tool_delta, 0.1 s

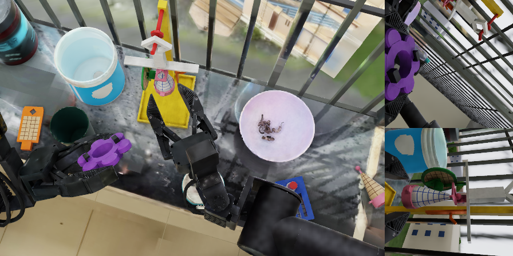R -51 794 309, -39 13 91, 92 0 39, 53. L -113 675 158, 97 -20 16, -2 -67 -74, 86. Camera 891, 0 96 29, 100 0 0

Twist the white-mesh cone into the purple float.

R500502509499500500501 L500500500500500500459
